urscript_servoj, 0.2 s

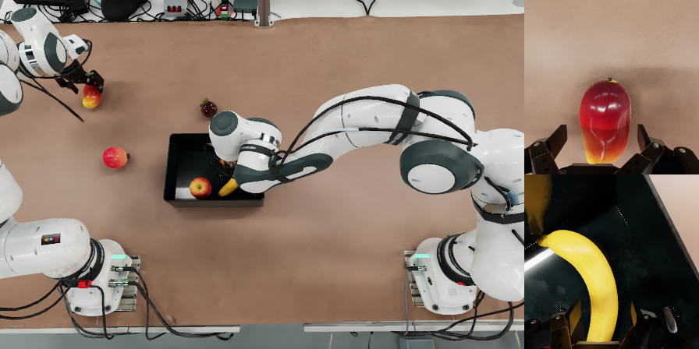R joints 46 45 23 -91 -23 131 108, 279 101 45, 0 -3 -100, -49 -87 2, 66. L joints 8 34 4 -107 -2 141 12, 618 671 44, -1 1 -100, 3 -100 -1, 89. Camera -81 14 1040, 34 1 -94, -1 -100 -1
servoj([0.8039, 0.7857, 0.3993, -1.5953, -0.3953, 2.2915, 1.8872]) # right
rq_move(68) # right
servoj([0.1441, 0.6008, 0.0708, -1.8639, -0.0427, 2.4616, 0.2114]) # left
rq_move(2) # left

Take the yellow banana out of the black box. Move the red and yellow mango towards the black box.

servoj([0.8037, 0.8018, 0.3949, -1.6016, -0.4052, 2.3327, 1.8791]) # right
rq_move(66) # right
servoj([0.1501, 0.6201, 0.0631, -1.8618, -0.0521, 2.4836, 0.2207]) # left
rq_move(0) # left
